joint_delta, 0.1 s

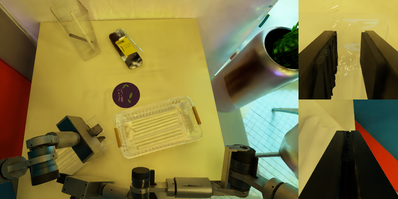R joints 134 -112 -145 -68 11 27 -70, 162 233 65, 24 88 -41, 11 40 91, 0. L joints 55 97 -44 -104 -23 100 -25, 293 113 56, 14 -21 -97, -82 -58 0, 19. Camera 190 -35 750, 32 -8 -94, -9 -99 5

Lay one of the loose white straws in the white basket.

R504499502498507516499500 L510493500485502504499499
